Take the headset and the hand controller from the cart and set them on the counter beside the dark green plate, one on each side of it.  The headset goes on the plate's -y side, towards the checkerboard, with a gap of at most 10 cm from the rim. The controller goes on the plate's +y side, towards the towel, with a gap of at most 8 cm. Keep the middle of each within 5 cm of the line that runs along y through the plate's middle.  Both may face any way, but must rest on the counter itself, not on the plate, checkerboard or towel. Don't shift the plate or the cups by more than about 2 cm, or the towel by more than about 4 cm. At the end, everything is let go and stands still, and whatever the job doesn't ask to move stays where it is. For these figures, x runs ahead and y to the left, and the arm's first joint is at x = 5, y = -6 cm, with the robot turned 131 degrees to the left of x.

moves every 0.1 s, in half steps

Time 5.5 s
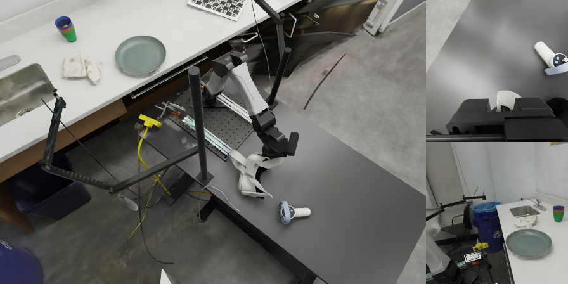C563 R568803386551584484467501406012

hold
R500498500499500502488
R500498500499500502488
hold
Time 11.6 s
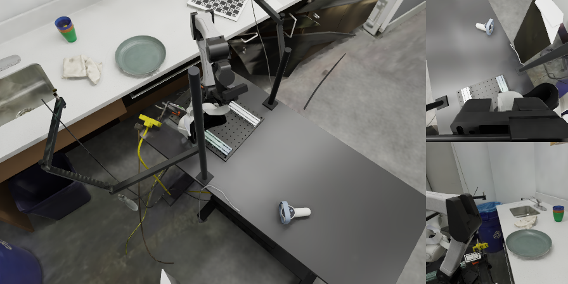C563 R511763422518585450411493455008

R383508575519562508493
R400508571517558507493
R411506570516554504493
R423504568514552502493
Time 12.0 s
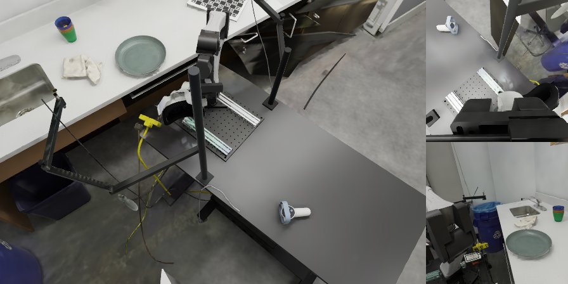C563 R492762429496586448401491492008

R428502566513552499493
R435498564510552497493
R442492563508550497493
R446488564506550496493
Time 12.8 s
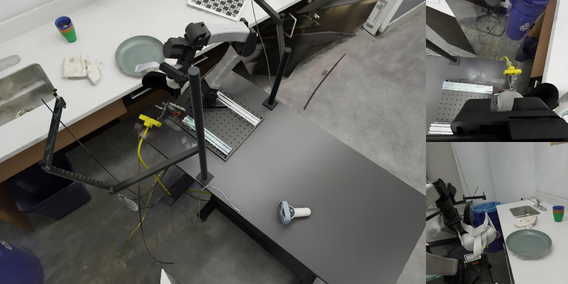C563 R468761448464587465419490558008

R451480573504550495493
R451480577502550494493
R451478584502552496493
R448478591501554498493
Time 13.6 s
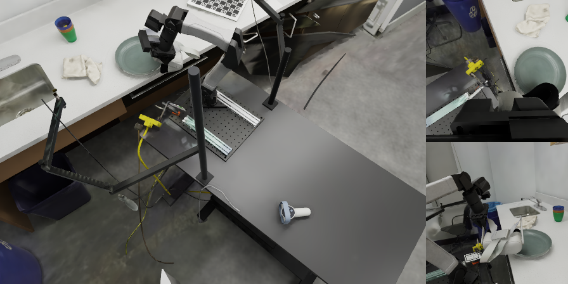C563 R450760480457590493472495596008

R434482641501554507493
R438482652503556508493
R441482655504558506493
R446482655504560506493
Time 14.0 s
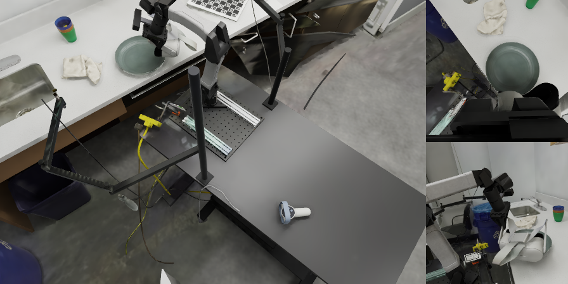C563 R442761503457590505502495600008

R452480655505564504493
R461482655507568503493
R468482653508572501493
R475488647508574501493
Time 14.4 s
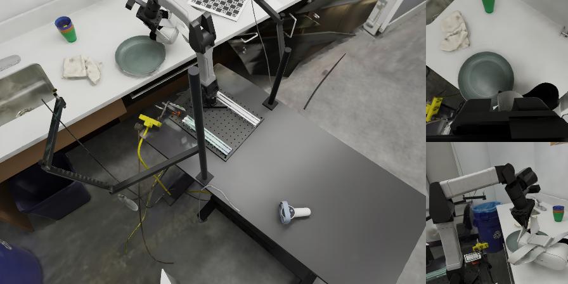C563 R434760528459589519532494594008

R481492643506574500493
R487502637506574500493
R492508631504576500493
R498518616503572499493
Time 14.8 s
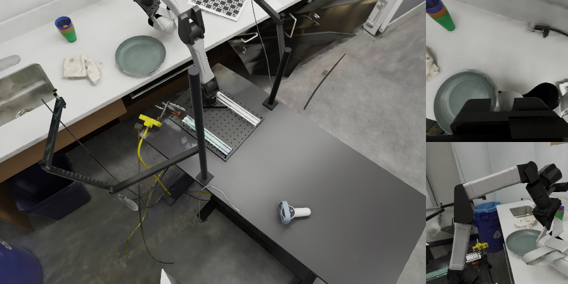C563 R429762550466588534561493579008

R503526603501568498493
R512540583498562495493
R517550570494558493493
R522562546489548489493
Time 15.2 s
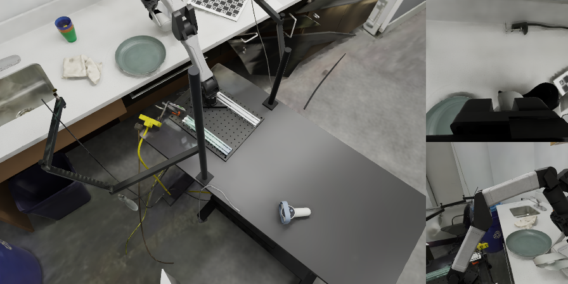C563 R426768566475587543580494560008

R525568529486540488493
R527564509484528485493
R524554499484522485493
R524538495488516487494
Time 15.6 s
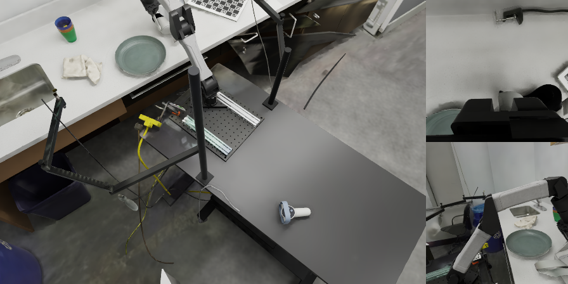C563 R427777570482589541585493552007

R522534489486514488494
R523532486486512488494
R523532486486512488494
R525530482486510488494
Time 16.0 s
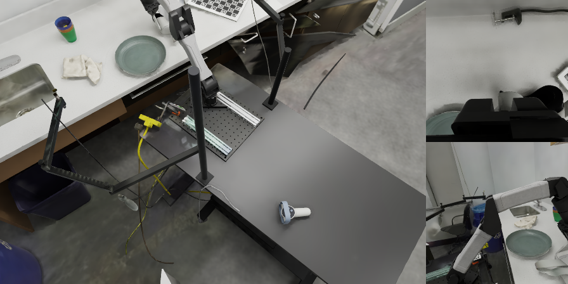C563 R427777570482589542586493551007

R525530482486510488494
R525530482486510488494
R525530482486510488494
R523530481486510488494
R521528480485506490494
R522526479485504490495
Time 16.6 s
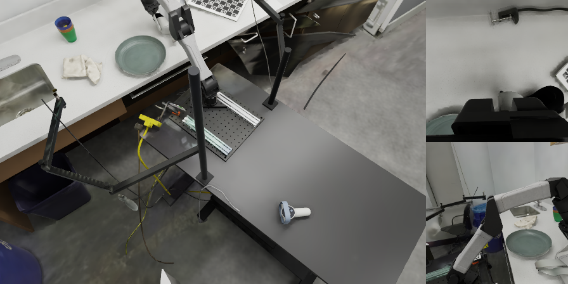C563 R427778571484589543587492548006

R520526478485502490495
R520524478487502490495
R518524477487500490495
R515522480488500493495
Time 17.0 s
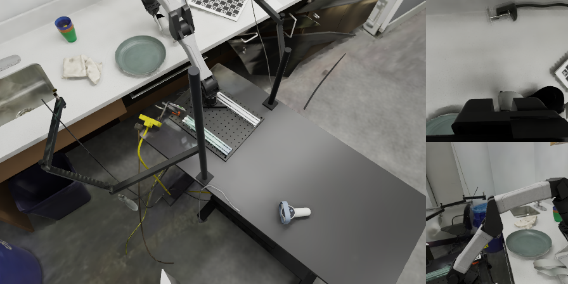C563 R429779570487590541588492547006

R509520482490498494495
R503514488493498497495
R497510490
R494508493
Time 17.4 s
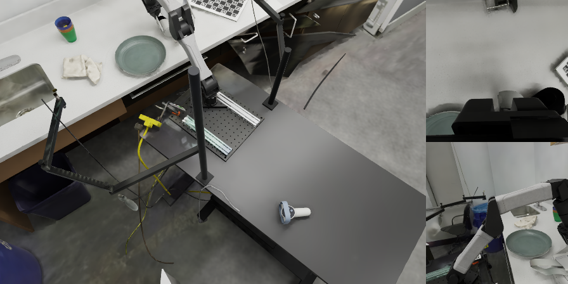C563 R430780569489592538588491547006

R494506493
R493504495
R493504495
R493502497
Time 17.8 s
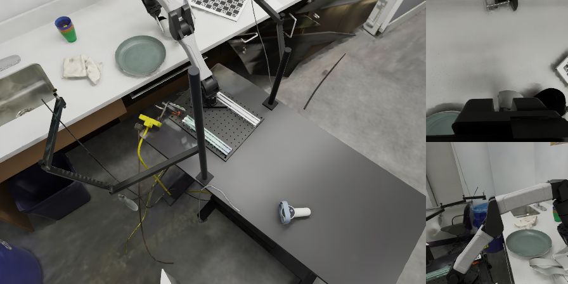C563 R431781569490592537588491547006

R493500497
R493500497
R493502497499498502514
R493502497499498502511
R493500497499498502510
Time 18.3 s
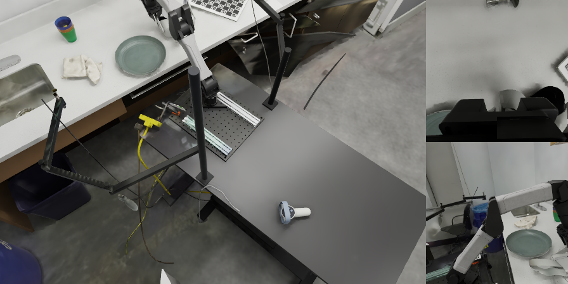C563 R431782568491593536588491547018

R491494505
R488490508506498507500
R488490508506498507500
R490490509507498505500
R491476505507498505500
R494462500507498505500
R498428480510494502500
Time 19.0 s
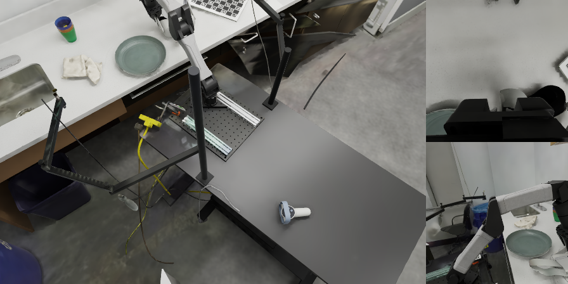C563 R431781567491593535588491547015

R503398460514490497500
R509388430523474486530
R517382405533462477530
R539394384542454472517
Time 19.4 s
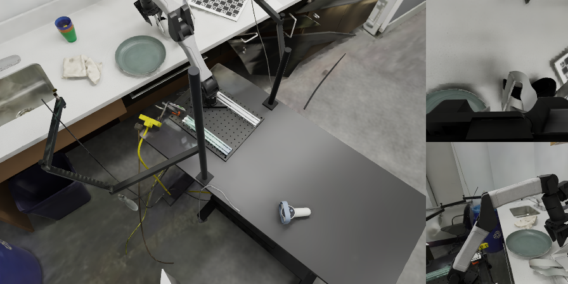C563 R432775553496594535578481559046

R545402395555452475500
R557438407560454481500
R560468416561454484500
R563498420557458488500
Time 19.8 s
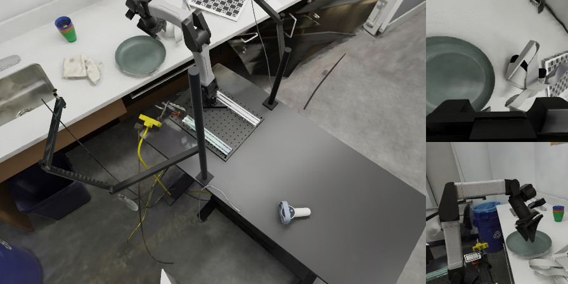C563 R444773529500588548553459575044

R561510425552460493500
R554520427549460503500
R549528427543460505500
R542538422535458510500
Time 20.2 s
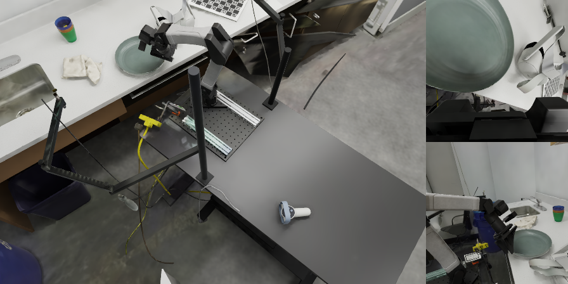C563 R458784511493581559528445579044

R537544416528456511500
R525536402515452517500
R517526388501450518500
R516498377486454518500
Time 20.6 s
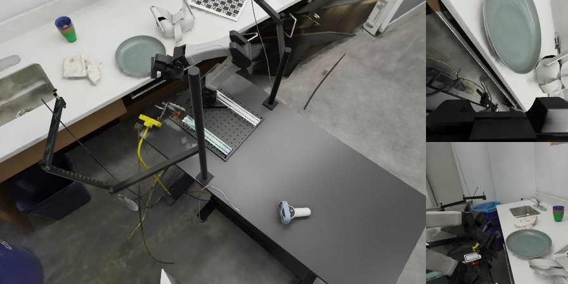C563 R462793491471578555500442582044

R528484369475458509500
R551466365467464497500
R564448360458468492500
R575434358453472487500
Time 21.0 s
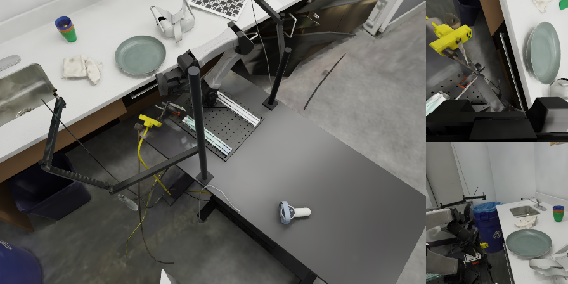C563 R467789468458585532471455584044

R589436361454474481500
R602456367459474473500
R604472365464472472500
R607486364466472473500
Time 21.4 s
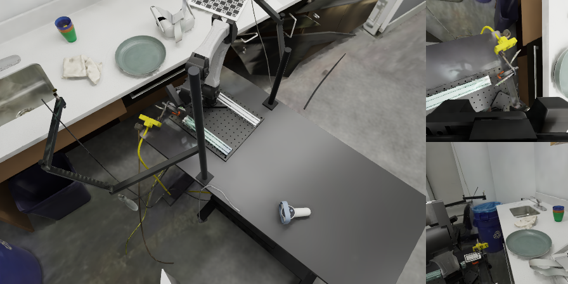C563 R481783445465593506444474578044

R605492359464472477500
R606494355463472480500
R606492345457472483500
R612488336454472486500
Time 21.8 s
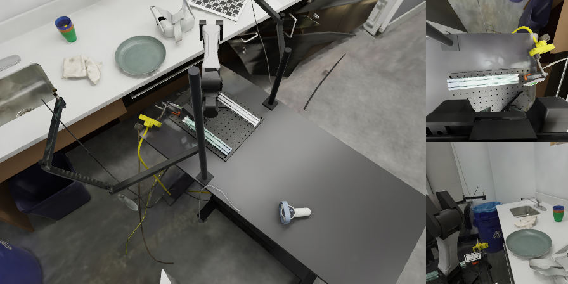C563 R498786428475597494424484563044

R618482332452474485500
R622476332453474489500
R626470333454476490500
R630468335455476495500
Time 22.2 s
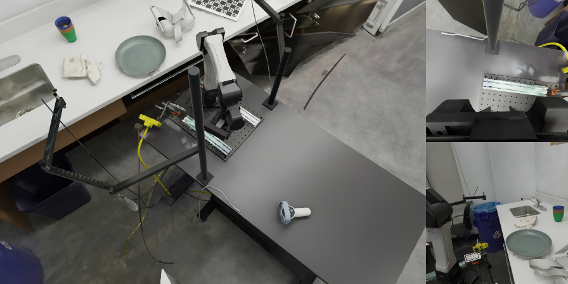C563 R517787408482596479412494547044

R626466338456476497500
R625466341455476499500
R624466343454476501500
R625468346454474503500
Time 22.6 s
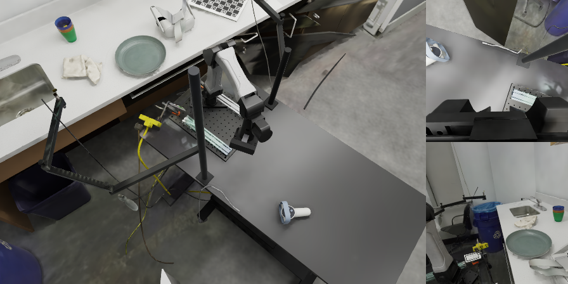C563 R538787388486593465405498532044

R626470348454470503500
R628470351452464502500
R628470351450460501500
R624472354450458501500
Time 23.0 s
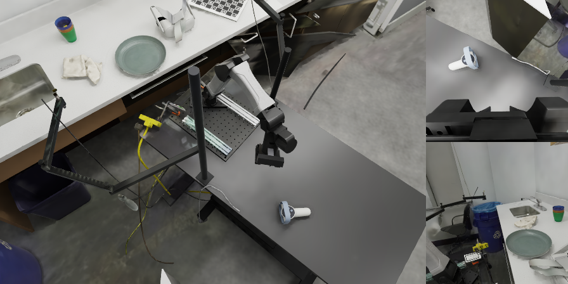C563 R558790369494586450401500513044

R622472355450458501500
R599478368454464501500
R579482379459472501500
R551480402466482499500
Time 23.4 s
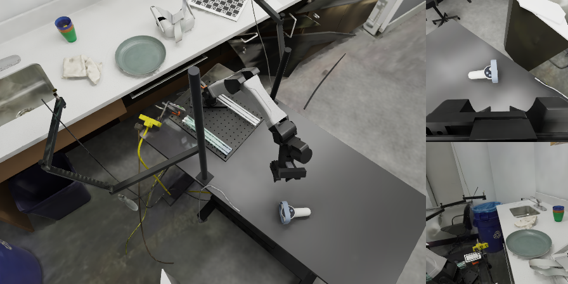C563 R572794354503579439400499494044

R534478421473490498500
R519468443477496497500
R516460455480498496500
R512458464481500494500
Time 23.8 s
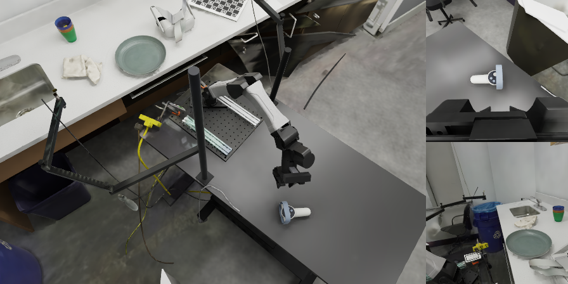C563 R575796350505577436401497489044

R512458466483502493500
R510462470483502493500
R509462471485502494500
R508466475486502497500
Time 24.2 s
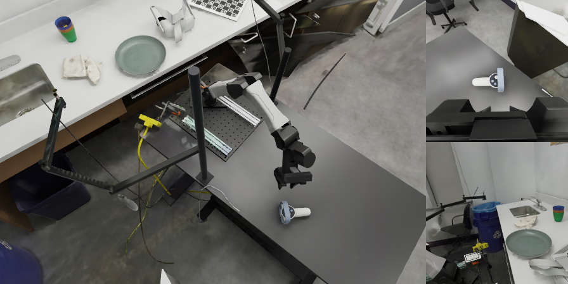C563 R576794348506574433401499489044

R504472480488502497500
R500484489494502500500
R496496498
R497500503
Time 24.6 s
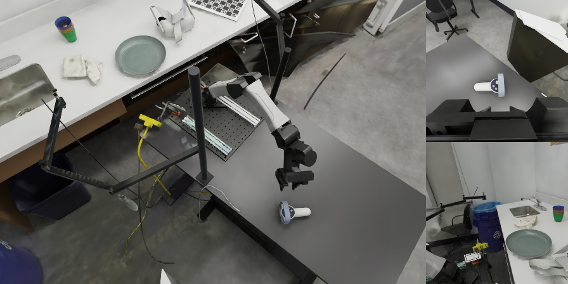C563 R577791345507571430401499490044

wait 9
R498502504
hold
hold
hold
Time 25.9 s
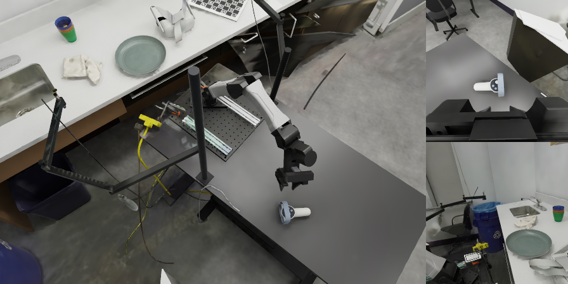C563 R576791346506572430401499490044

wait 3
R497502497
R494508493
R493518484501498498500
R490528477501496498500
R492544462
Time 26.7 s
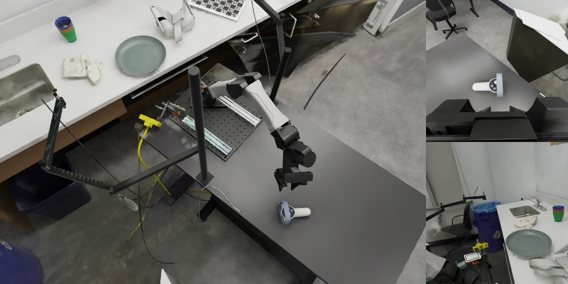C563 R575792345506572431401498490044

R498558452499494497500
R507564447499494497500
R514556450498494495500
R519538454496494494500
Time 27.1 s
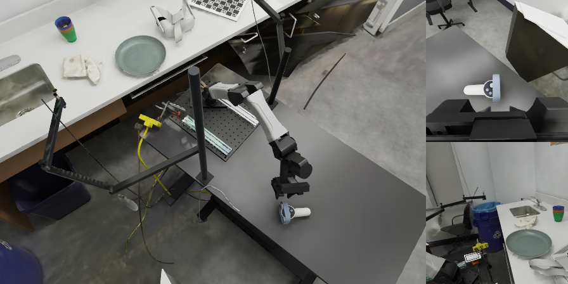C563 R573801340504574433401496489044

R518522456495496491500
R516514461493496491500
R513514469494496493500
R509516478496496494500
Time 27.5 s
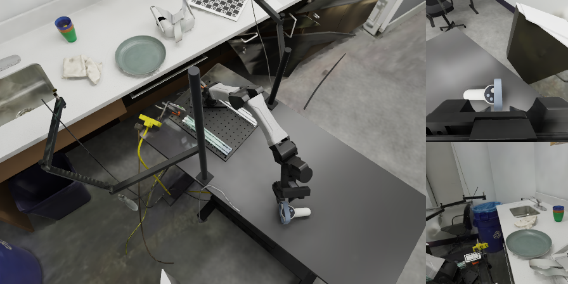C563 R574802336506573432401497489044

R509516482498496495500
R509514484498498495460
R509512484496498494460
R507512483498498495470
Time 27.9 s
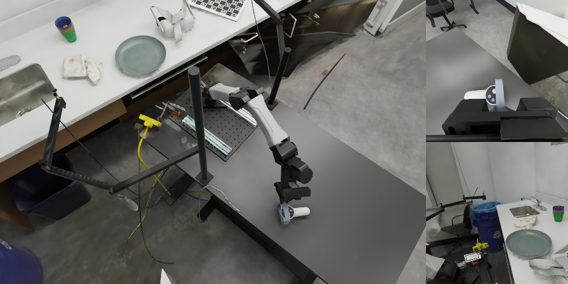C563 R575803336506573432401497488017

R506512485498498495485
R505512487498498495485
R504512491499498497485
R502506494
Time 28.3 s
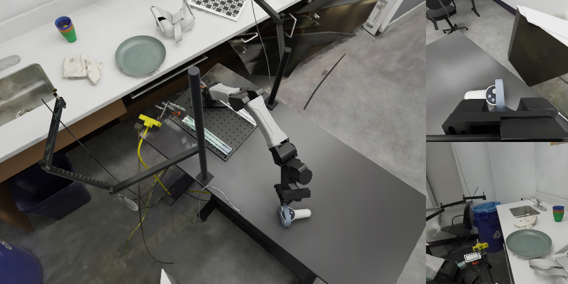C563 R575803334508571430401499488016

R502502501
R498488504
R498476506
R496456509
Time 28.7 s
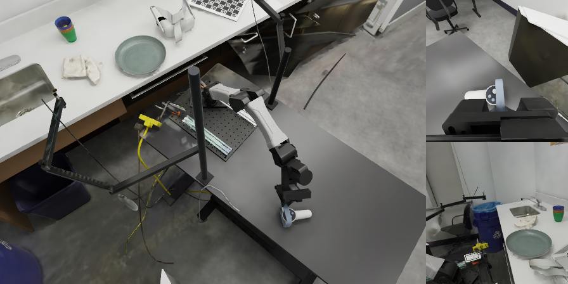C563 R576803333509571431401499487016

R494436515
R490420520
R486410523
R485416526
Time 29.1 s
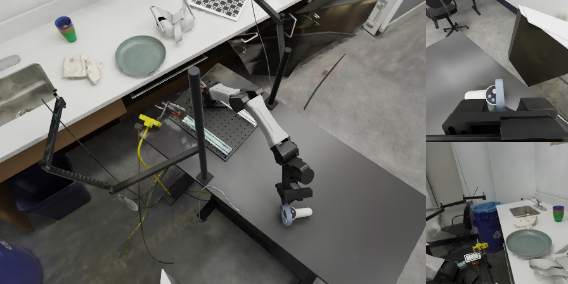C563 R575799334508573432401499487016

R484416528
R489416521494502498490
R493412517491502494490
R495410511490502494490
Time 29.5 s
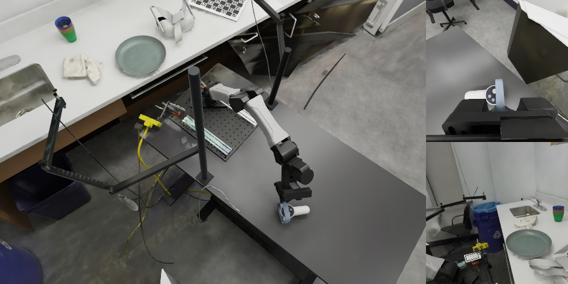C563 R574800336507575434401497487016

R495410511490502494490
R495410511490502494490
R495410511490502494490
R496414509490502494490
R500428506490502494490
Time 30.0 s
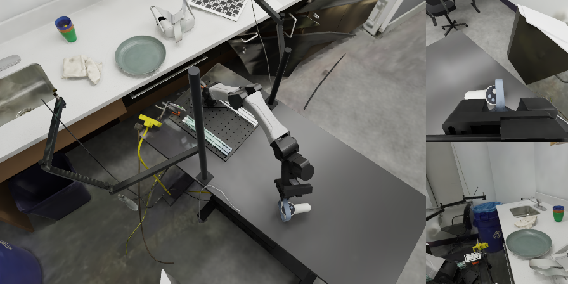C563 R574793337508574433401498487016

R500452504493502497490
R501482503
R499506502
R497516501
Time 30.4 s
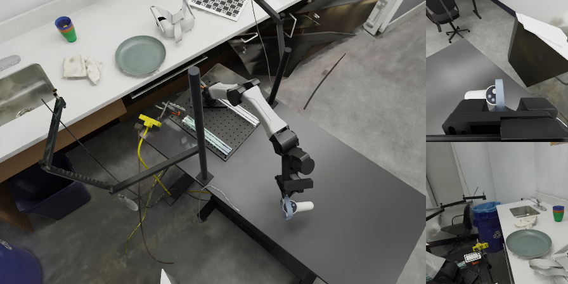C563 R573787337509572431401500487016

R498514499
R499512497
R500512496
R502512496
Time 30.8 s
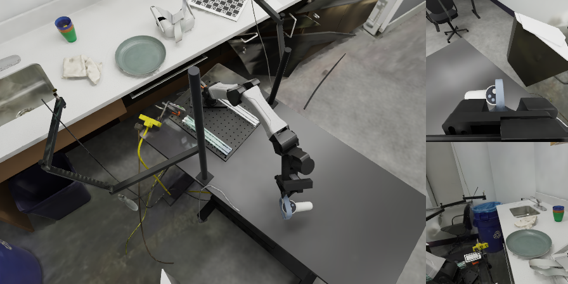C563 R573787337508572431401499488016

R502512496
R503510497
R503510497
R502510496
R502510496
R502510496
R503506499
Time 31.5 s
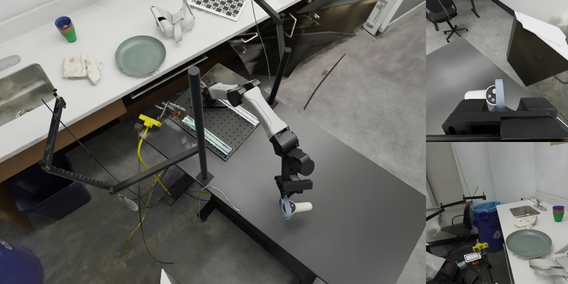C563 R573788337507572431401498488016

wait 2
R501496498
R501496498
R492490510499504497490
R481486520502508496490
R455474547502516494490
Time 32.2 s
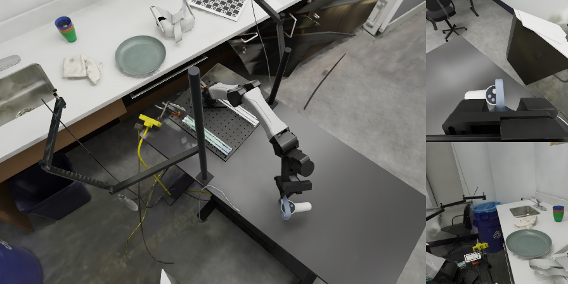C563 R572791338506574433401498490016

R434454572502524494490
R411418596497532492490
R401386600487538488490
R387384607486540488490
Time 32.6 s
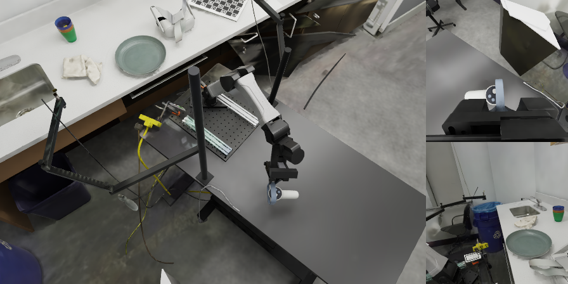C563 R560786353497576435400499503016

R379400613487542490490
R371428616491542494490
R362450621498542499490
R359462624502540501490
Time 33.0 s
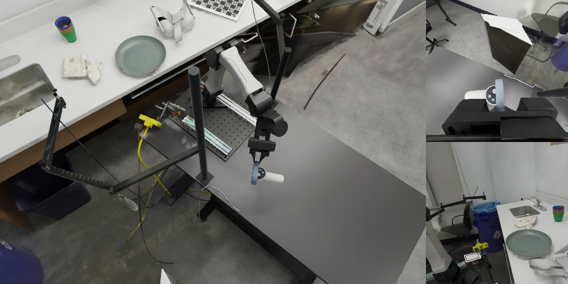C563 R543773369488572432402504521016

R357466628502540501490
R353468628501542503490
R351472627503542503490
R346482623505544504490
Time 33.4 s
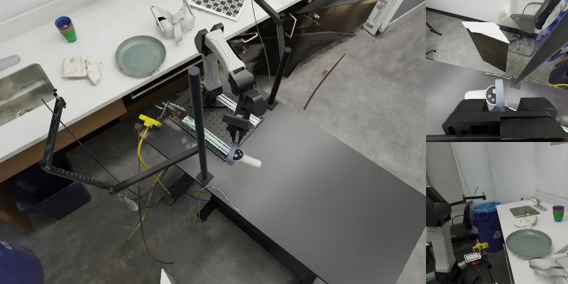C563 R523765386476571434409507540016

R343492622507546505490
R340500618509550506490
R341504615511550505490
R343506611511554505490
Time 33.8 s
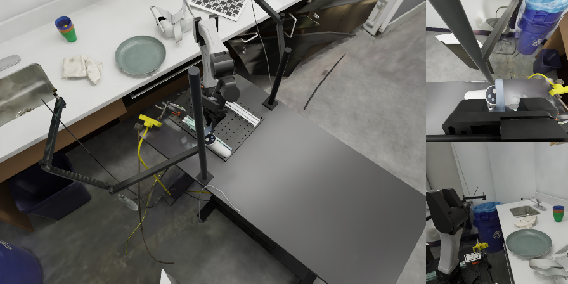C563 R497761400458571443424508565016

R348510609512554503490
R356512610513550501490
R364514607513548499490
R373514606512544498490
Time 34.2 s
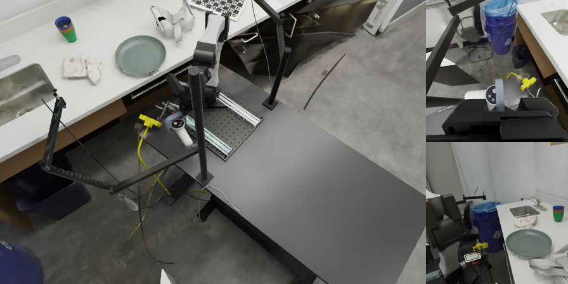C563 R469759415439570464454506589016

R381512601510542497490
R385512596508538497490
R385508587503536499490
R380508578500532500490
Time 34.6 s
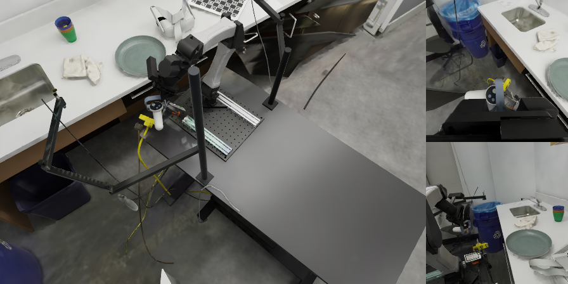C563 R449760434433573489487502599016

R374508572499530502490
R372504571496528505490
R367496573494528509490
R366490579493528512490
